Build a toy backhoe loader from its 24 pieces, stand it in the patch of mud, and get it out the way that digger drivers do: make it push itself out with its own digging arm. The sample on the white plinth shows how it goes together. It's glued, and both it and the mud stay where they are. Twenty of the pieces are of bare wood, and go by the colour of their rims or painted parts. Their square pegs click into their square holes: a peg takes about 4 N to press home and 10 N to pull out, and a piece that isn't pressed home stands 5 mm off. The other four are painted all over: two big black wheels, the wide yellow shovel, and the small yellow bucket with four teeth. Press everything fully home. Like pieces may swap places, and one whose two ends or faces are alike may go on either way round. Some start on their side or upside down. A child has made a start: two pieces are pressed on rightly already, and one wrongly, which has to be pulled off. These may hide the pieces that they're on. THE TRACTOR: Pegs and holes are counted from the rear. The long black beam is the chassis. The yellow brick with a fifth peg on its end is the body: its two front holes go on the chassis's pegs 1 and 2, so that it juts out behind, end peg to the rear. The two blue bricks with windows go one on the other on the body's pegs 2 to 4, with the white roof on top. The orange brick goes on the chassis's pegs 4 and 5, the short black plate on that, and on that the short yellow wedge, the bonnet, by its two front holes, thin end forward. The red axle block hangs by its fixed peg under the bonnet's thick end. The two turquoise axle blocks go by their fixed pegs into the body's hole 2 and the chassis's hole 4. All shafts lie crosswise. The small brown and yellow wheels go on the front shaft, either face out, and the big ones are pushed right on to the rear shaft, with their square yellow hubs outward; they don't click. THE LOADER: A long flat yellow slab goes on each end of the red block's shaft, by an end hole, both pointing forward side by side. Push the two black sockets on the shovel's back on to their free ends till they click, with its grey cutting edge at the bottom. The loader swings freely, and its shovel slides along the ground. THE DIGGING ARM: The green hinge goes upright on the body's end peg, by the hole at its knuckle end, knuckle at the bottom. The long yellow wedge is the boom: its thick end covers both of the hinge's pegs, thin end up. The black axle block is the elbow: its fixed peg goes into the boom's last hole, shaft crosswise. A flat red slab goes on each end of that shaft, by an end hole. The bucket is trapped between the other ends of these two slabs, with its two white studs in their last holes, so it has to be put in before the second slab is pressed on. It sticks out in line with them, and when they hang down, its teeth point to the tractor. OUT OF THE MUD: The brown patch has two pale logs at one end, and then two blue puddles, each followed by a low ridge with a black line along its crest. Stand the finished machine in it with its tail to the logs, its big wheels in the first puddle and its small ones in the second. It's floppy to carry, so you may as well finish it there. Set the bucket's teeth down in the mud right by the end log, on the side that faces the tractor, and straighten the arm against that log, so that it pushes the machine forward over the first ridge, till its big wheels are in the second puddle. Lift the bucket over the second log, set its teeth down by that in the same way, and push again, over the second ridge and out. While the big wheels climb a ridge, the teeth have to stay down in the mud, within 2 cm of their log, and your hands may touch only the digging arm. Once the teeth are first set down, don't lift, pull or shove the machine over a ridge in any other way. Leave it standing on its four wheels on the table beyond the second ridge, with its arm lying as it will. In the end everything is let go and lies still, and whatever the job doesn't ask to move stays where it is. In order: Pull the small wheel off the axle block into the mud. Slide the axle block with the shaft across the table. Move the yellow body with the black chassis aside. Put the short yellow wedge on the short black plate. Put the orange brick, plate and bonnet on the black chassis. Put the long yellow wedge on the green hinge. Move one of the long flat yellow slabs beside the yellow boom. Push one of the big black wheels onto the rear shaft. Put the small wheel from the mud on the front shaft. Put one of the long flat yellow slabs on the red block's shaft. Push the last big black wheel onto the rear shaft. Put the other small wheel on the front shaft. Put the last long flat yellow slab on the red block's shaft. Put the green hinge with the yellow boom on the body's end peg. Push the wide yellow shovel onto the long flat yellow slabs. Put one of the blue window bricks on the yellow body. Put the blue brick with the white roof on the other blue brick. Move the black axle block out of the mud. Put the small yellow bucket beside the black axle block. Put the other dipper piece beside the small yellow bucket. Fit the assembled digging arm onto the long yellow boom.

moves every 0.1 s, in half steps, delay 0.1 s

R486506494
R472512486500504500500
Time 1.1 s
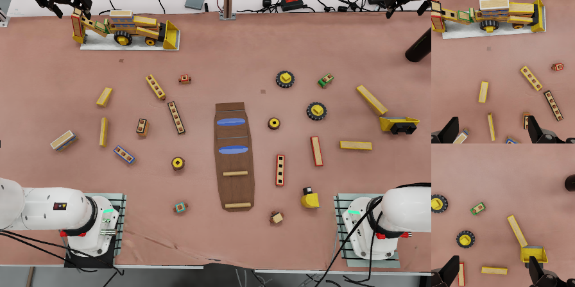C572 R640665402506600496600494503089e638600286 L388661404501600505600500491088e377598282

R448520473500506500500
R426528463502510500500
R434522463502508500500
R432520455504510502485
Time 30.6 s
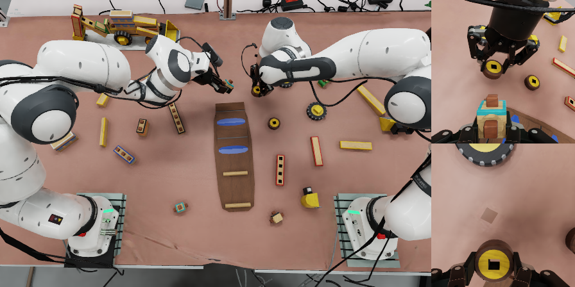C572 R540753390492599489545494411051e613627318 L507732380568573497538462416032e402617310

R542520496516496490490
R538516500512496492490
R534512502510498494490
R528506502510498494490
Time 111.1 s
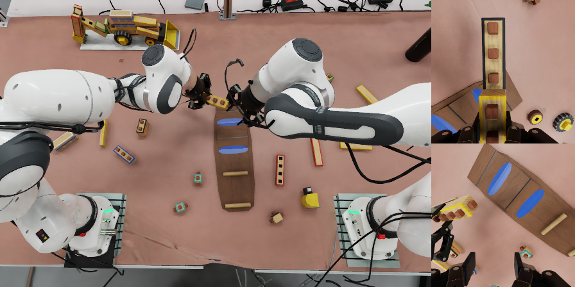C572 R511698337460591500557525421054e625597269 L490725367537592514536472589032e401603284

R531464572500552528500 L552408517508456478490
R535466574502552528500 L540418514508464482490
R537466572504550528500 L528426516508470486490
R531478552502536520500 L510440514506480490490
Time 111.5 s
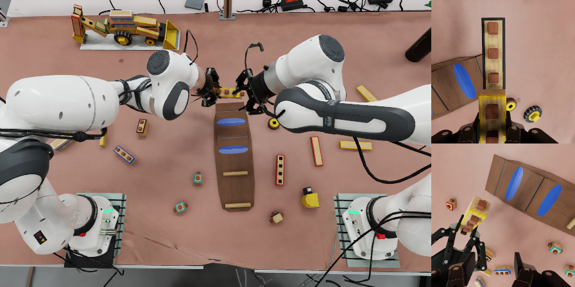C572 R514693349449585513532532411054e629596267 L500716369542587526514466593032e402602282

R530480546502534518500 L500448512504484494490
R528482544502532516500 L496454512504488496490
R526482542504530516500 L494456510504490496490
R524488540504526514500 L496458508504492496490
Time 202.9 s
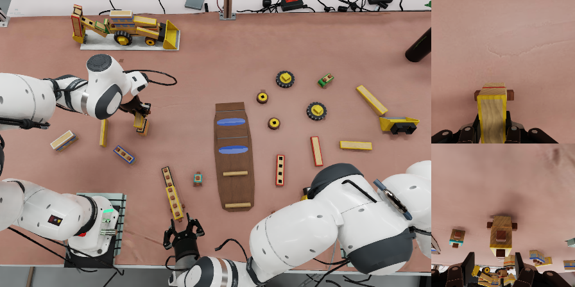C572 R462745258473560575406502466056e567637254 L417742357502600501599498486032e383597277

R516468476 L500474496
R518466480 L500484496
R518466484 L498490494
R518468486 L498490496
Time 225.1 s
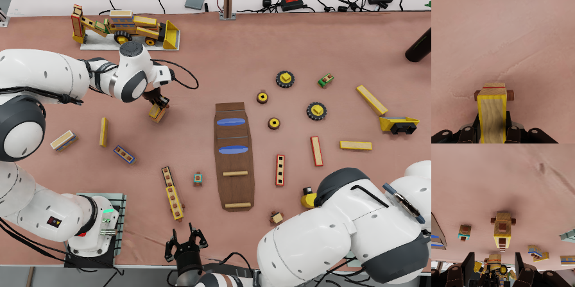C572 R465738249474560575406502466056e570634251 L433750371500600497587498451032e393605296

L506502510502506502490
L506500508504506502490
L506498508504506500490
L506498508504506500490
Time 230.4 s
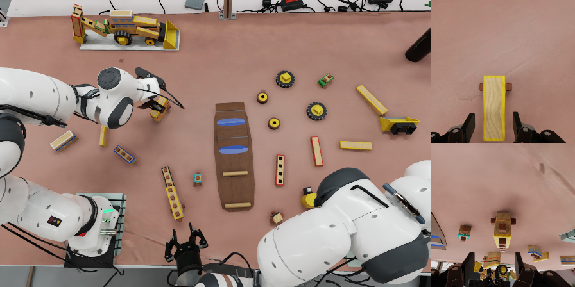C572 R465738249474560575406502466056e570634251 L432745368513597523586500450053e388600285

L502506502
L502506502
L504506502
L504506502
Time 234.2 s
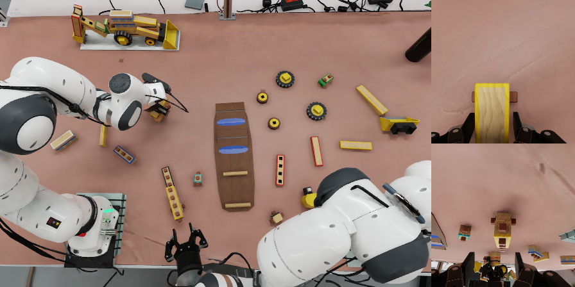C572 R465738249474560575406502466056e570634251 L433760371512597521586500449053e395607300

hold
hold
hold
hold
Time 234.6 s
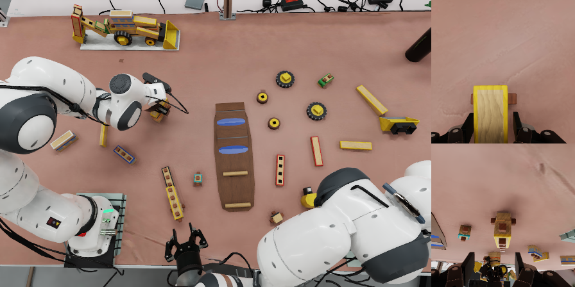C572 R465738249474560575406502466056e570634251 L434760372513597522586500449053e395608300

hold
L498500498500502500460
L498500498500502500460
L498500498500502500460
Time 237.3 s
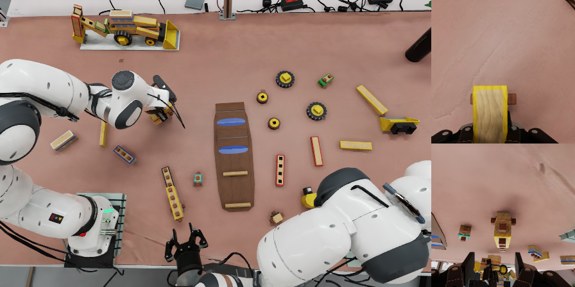C572 R465738249474560575406502466056e570634251 L437755364511598514564504423032e391604294

L510446450494554508490
L513448446494554506490
L515450446492554506490
L515452444492554504490
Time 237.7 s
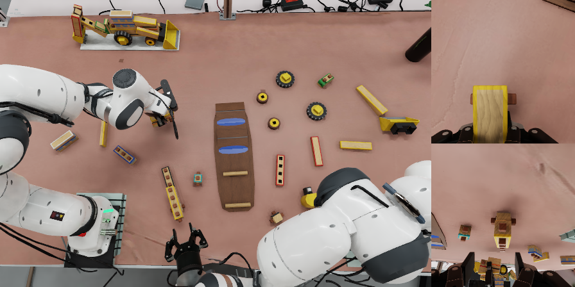C572 R465738249474560575406502466056e570634251 L439751357510599507536503407032e389601288

L517452444492554502490
L519454442492554500490
L519456442492554500490
L521458440492554498490
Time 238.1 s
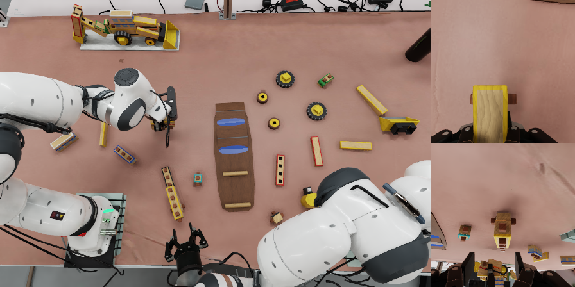C572 R465738249474560575406502466056e570634251 L440748350509600500509499400032e389599283

L523458438492556496490
L525458434492556494490
L527460432492556494490
L529460430492554492490
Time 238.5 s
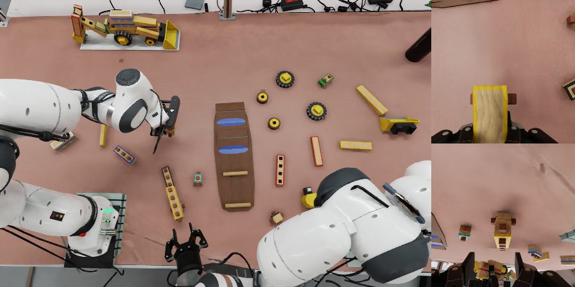C572 R465738249474560575406502466056e570634251 L442746342508599493481495402032e389598278

L531460430492554490490
L531462430492554488490
L531464428490556488490
L529466428490556486490
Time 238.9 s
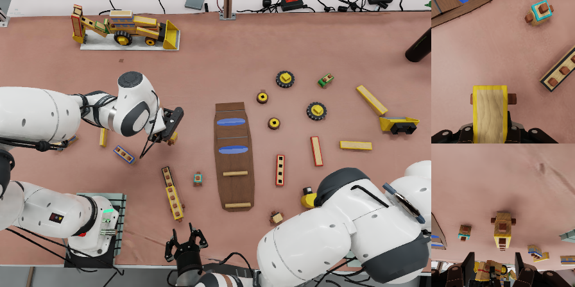C572 R465738249474560575406502466056e570634251 L444744334508599487455492411032e389597274

L531466428490554484490
L531468428490554482490
L531468428490554482490
L531470426490554480490
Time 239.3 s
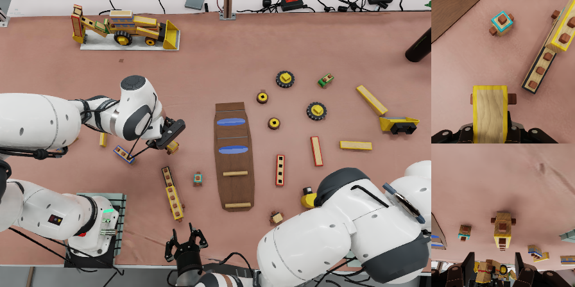C572 R465738249474560575406502466056e570634251 L447744325509597479432490427032e388597271

L531472426490552480490
L529476430490550478490
L527480436492544480490
L524478450492532482490
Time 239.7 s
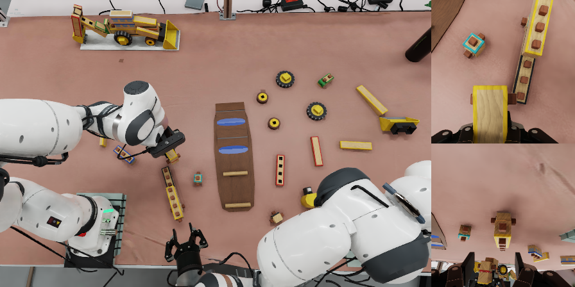C572 R465738249474560575406502466056e570634251 L449744317509596473417492445032e389596270

L522480456494526484490
L522482462494522486490
L522482466494520486490
L522486470494516488490
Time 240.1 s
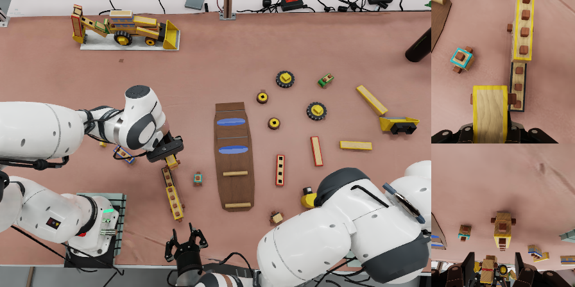C572 R465738249474560575406502466056e570634251 L450745312509595470409496459032e389596269

L522490474494512488490
L522494478494508490490
L522496482494506490490
L524500484496504492490
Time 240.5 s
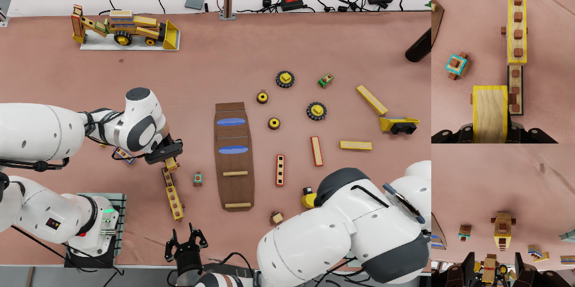C572 R465738249474560575406502466056e570634251 L450746310509595469407497464032e389596269

L526498488496504492490
L526498490496502492490
L528496492496502492490
L528496492496502492490
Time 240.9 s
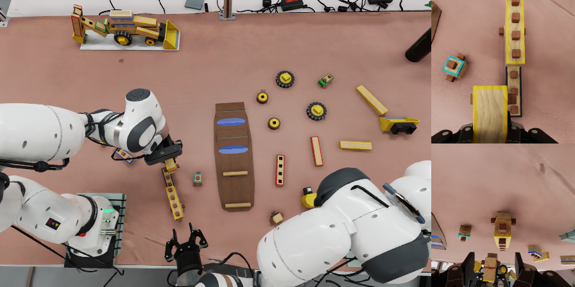C572 R465738249474560575406502466056e570634251 L449746309509594468407497465032e389596269

L528494492496502492490
L528494492496502490490
L526494494498502492490
L518496498
L512498502
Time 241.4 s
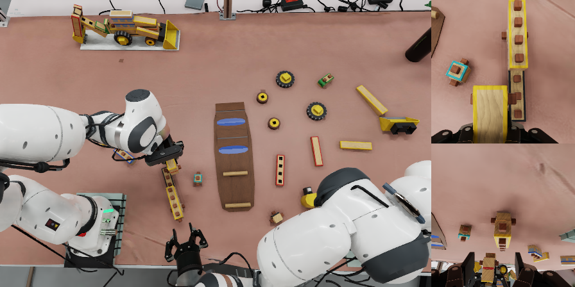C572 R465738249474560575406502466056e570634251 L452746308511594467406499465032e389596269

L508498502
hold
hold
hold
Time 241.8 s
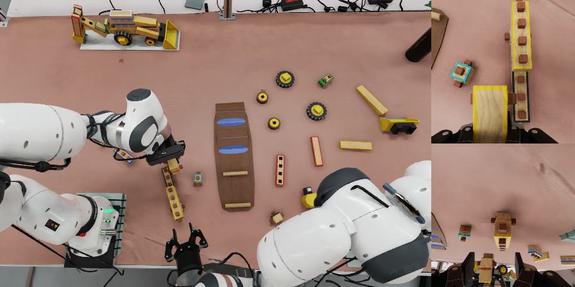C572 R465738249474560575406502466056e570634251 L453746308512594467406500466032e389597270

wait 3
L492502494
L488504490
L474510476
L462516464
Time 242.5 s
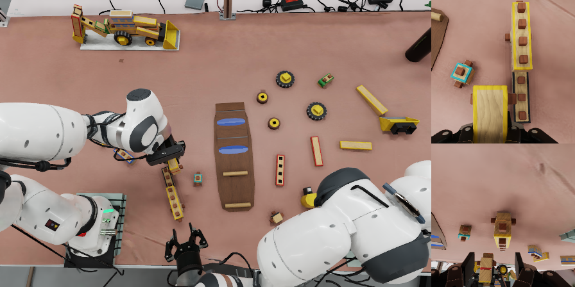C572 R465738249474560575406502466056e570634251 L453746307512593466406500466032e390597270

L454518458
L452516460502498502490
L456508468
L462504474506498502490
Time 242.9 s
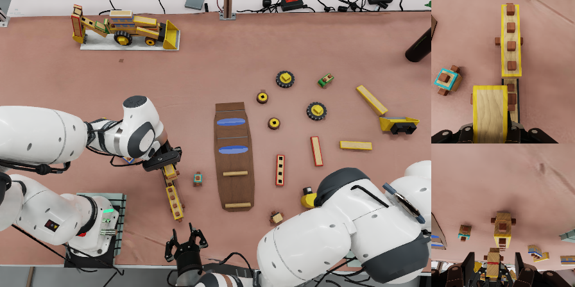C572 R465738249474560575406502466056e570634251 L449749303512593464406499465032e390597270

L466500480508500500490
L472494486508500500490
L476494488508500500490
L480494492508500500490
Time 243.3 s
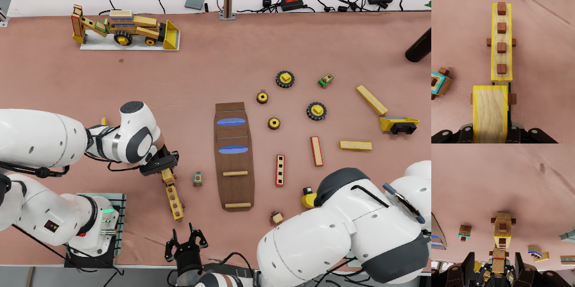C572 R465738249474560575406502466056e570634251 L446752299512592464406499465032e390597269

L482494494506500500490
L482494496506500500490
L484496494506500500490
L484496492506500500490
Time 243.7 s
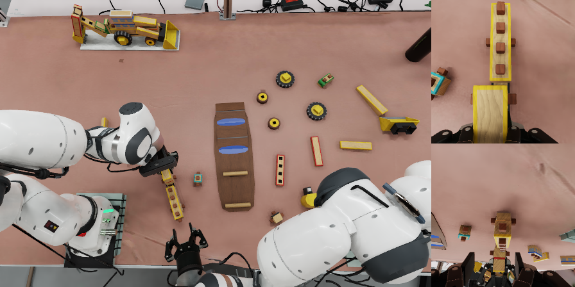C572 R465738249474560575406502466056e570634251 L446752299513593464407499464032e390597269

L484496490506502500490
L486496488506502502490
L486496486506502502490
L486496484
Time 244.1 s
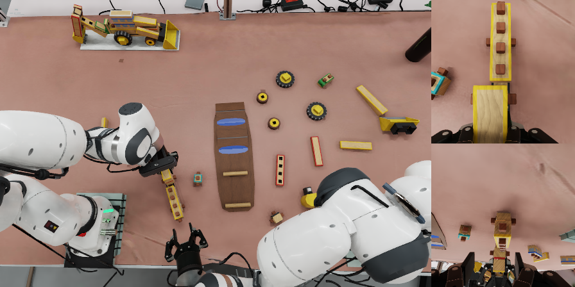C572 R465738249474560575406502466056e570634251 L446752299513593465407499464032e390597269

L488496482
L488498482
L488496482
L488496482
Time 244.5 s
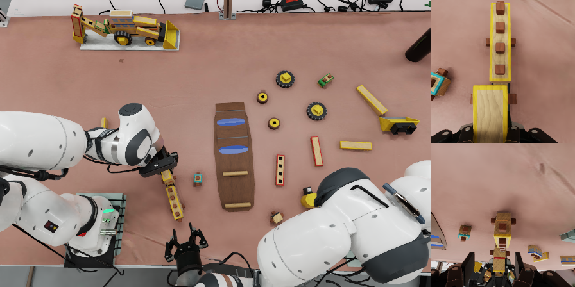C572 R465738249474560575406502466056e570634251 L446752299513593465406500465032e389596268

L486496482
L486496482
L486496484
L486496484
L486496484
L486496484
L486496488
L488496494
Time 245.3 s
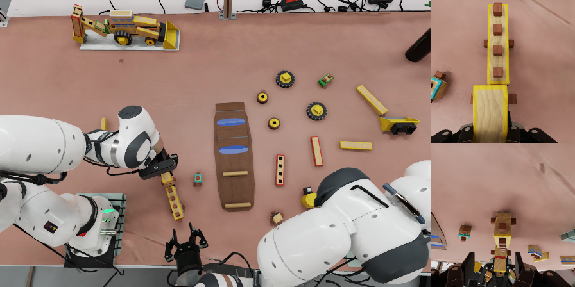C572 R465738249474560575406502466056e570634251 L446752297512593466406500466032e389596267

L494498502
L500498506
L504498508
L506498508
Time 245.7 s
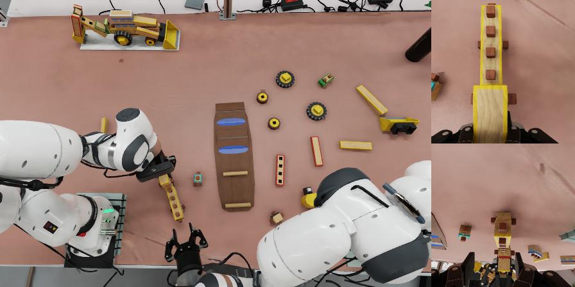C572 R465738249474560575406502466056e570634251 L444752295512594467406499465032e388596265

L506498508
L506498508
L506498506
L506498506
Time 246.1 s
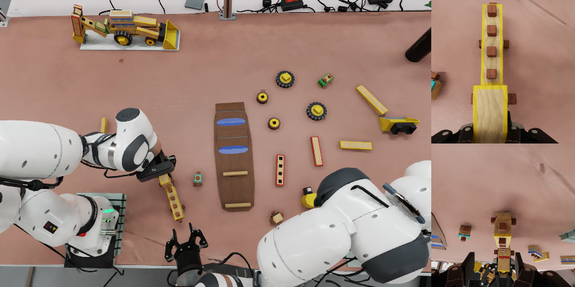C572 R465738249474560575406502466056e570634251 L444752296512594467406499465032e388596265

L504498504
hold
hold
hold
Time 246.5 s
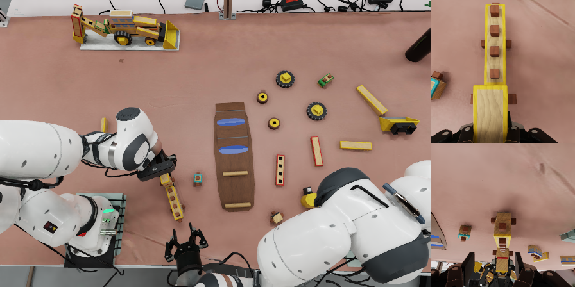C572 R465738249474560575406502466056e570634251 L445752296512594467406500465032e388596265

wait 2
L498500496
L498502496
L498504496
L498504496
L498506496
L498506496
L498508496
L498508496
L498510496
L498510496
L498512496
L498512496
L498514496
L498516496
L498516496
L498518496
L498518496
L498518496
L498518496
L498518496
L498516496
L500514496
L500514496
L500514496
L500514496
L500510496
L500508496
L498506496
L498502496
L498500496
L498496498
L498496496
L500496494
L500496494
L500496494
L500496494
L500498494
L500500494
L500500494
L500502492
L500504492
L500504492
L500506492
L500508492
L500508492
L500510492
L500512492
L500512492
L500514492
L500514492
L500514492
L500514492
L500514492
L500514492
L500514492
L500514492
L500514492
L500506494
L500500494
L506484506
L512468518
L524464532
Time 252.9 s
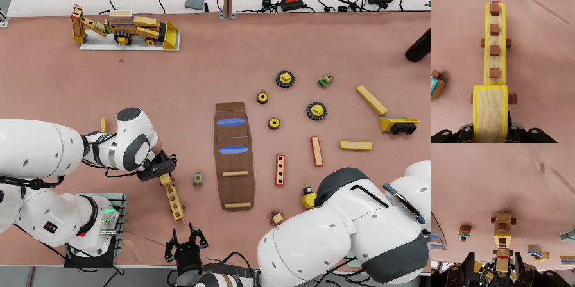C572 R465738249474560575406502466056e570634251 L445752296512594467407500464032e388596265

L530462540
L530466542
L520476530
L516482524
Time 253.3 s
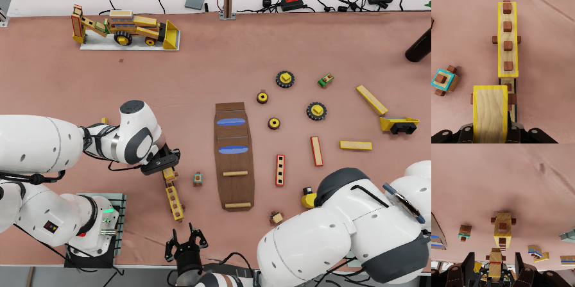C572 R465738249474560575406502466056e570634251 L449748302512594469406501465032e388596266

L514488518
L514490518
L514490518
L512490516
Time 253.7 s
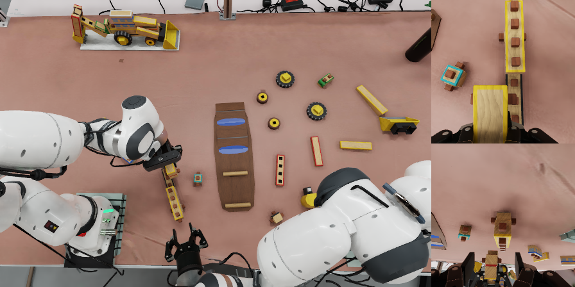C572 R465738249474560575406502466056e570634251 L450747305513594469406501465032e388596267

L512490516
L512488516
L510488514496502502490
L508490510
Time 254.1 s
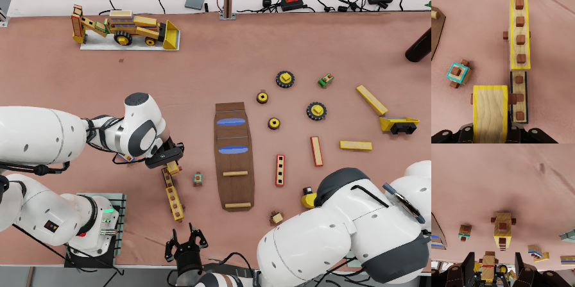C572 R465738249474560575406502466056e570634251 L452747307513594469406501465032e389596269

L504490506
L502492504
L500492504
L500492504
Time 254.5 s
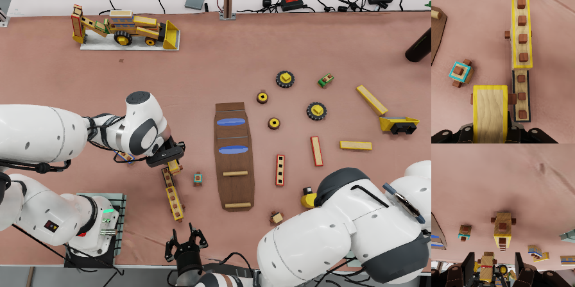C572 R465738249474560575406502466056e570634251 L453747307512594468406501466032e390597270

L500492504
L502494502
hold
hold
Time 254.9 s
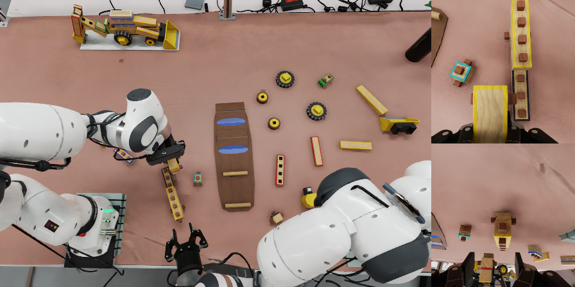C572 R465738249474560575406502466056e570634251 L453746308512594467406500466032e389597270

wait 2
L494504494
L490506488
L478510474
L466516462
L460518454500498498490
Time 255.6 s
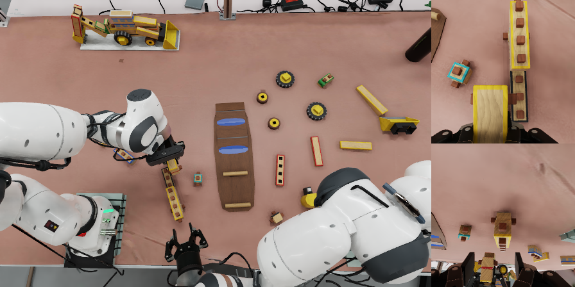C572 R465738249474560575406502466056e570634251 L452746307511593466406498466032e390597270

L462516454
L470510460506498494490
L474506468508500494490
L478500474508500494490
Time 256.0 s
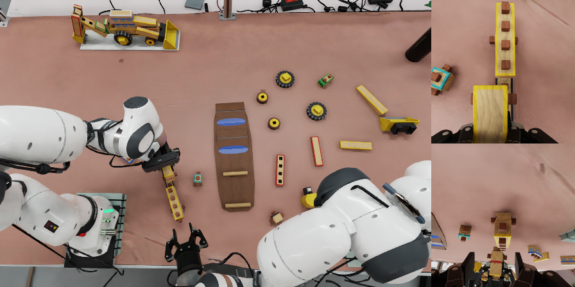C572 R465738249474560575406502466056e570634251 L447750301509593463407495464032e390597270

L484496482508500492490
L488494488510500492490
L490496492510502492490
L492496492510502492490
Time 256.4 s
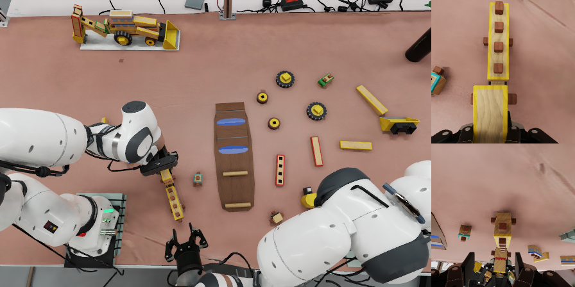C572 R465738249474560575406502466056e570634251 L445752299509592463407495464032e390597270

L494496494510502492490
L496496492508500492490
L494496490508500494490
L494496488508502494490
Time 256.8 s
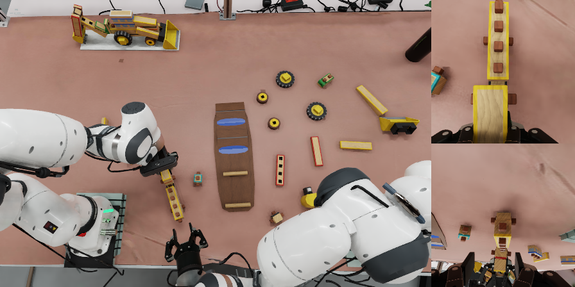C572 R465738249474560575406502466056e570634251 L445752299509593464407495464032e390597270

L494496486508502494490
L496496484508502494490
L494496484508502494490
L494496482508502494490
L494498482508500494490
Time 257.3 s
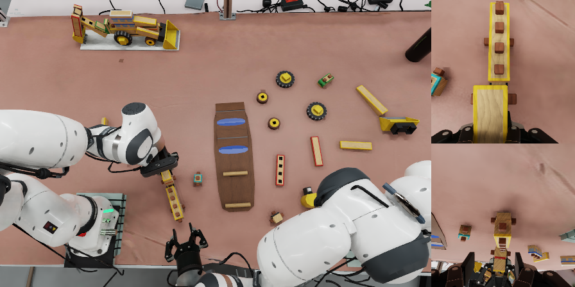C572 R465738249474560575406502466056e570634251 L446752298510593464407496464032e390597269

L492498484508500494490
L490498484508500494490
L488498486506502496490
L488498486506502496490
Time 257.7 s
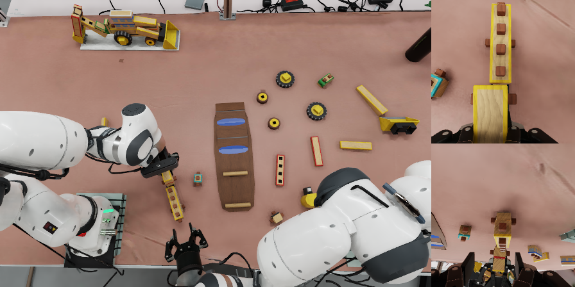C572 R465738249474560575406502466056e570634251 L446752298510593464407496464032e390597269

L488498486506502496490
L488498486506502496490
L488498488
L492498492
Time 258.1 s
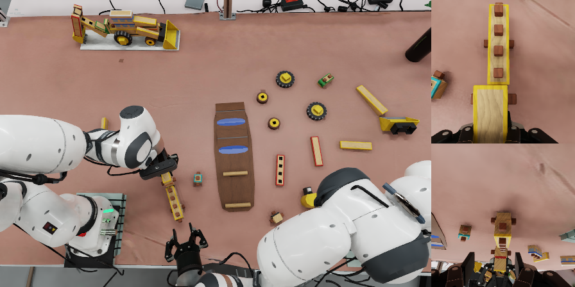C572 R465738249474560575406502466056e570634251 L446752297511593466407498464032e389596267

L494498498
L500496502
L504494506
L508494506
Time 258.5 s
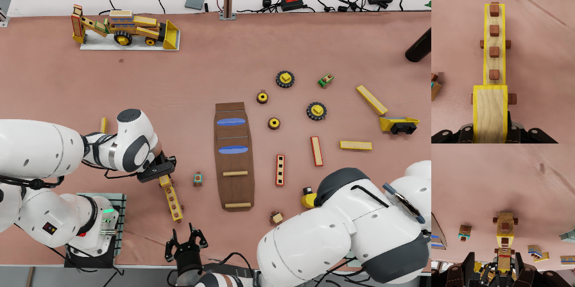C572 R465738249474560575406502466056e570634251 L444753295511594467406498465032e388596266

L508494506
L506494506
L506496504
L504498502
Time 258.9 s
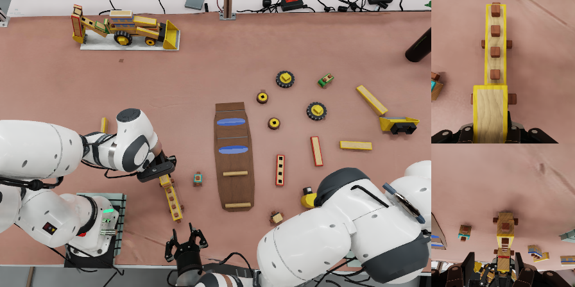C572 R465738249474560575406502466056e570634251 L444752296511594467406499465032e388596265

L504500502
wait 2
L502500500
L500500498
L500502498
hold
L500504498
L500504498
L500506498
L500506496
L500508496
L500508496
L500510496
L498510496
L498512496
L498512496
L498512496
L498512496
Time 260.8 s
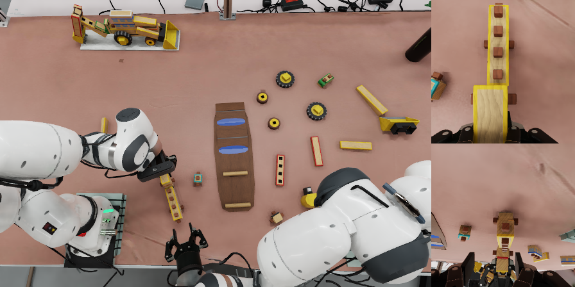C572 R465738249474560575406502466056e570634251 L445752296512594467407500464032e388596265

L498512496
L498512498
L498510498
L498510500
L498508500
L498508500
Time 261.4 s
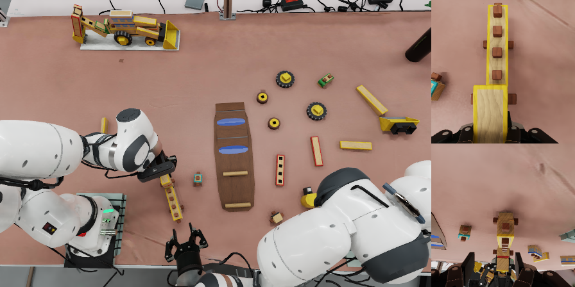C572 R465738249474560575406502466056e570634251 L445752296512594467407500464032e388596265

L498504500
L498502500
L498498500
L498496502
L498492502
L498490502
L494490502
L490490502
L490490502
L490490500
L492492500
L492492500
L492494500
L492496500
L492498500
L492498498
L494500498
L494502498
L494504498
L494504498
L494506498
L494508498
L494508498
L494508498
L494508498
L494508498
L494508498
L494508498
L494508498
L494508498
L494504498
L496500498
L498496498
L498492498
L500490498
L502486498
L502486498
L502488498
L502490498
L502490498
L502492498
L500494498
L500494498
L500494498
L500494498
L500494498
L500494498
L500494498
L500494500
L500494502
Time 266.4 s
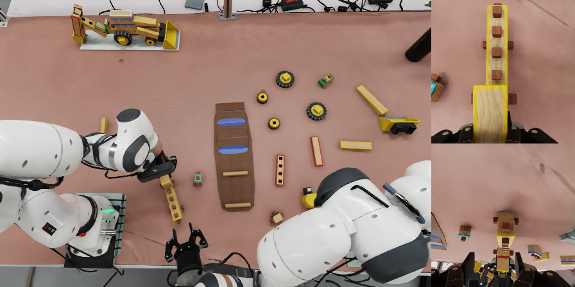C572 R465738249474560575406502466056e570634251 L445752295512594467406500465032e388596265

L500494504
L500494504
L502494504
L502494504
